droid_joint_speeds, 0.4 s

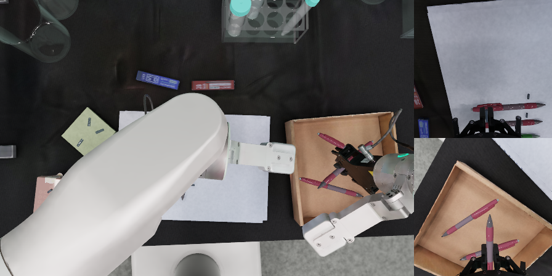R joints 103 51 -130 -93 9 1 60, 411 -285 69, 0 0 -100, 81 59 0, 9. L joints -87 2 112 -58 -30 43 -62, 469 -11 44, 1 1 -100, -99 17 -1, 4. Camera 463 -31 594, 4 -2 -100, -7 -100 2

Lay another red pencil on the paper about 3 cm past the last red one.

[-0.02, -0.03, 0.09, 0.02, -0.68, -1.17, -0.12, 1.00, 0.14, -0.04, 0.01, 0.12, 0.01, 0.00, 0.08, 1.00]
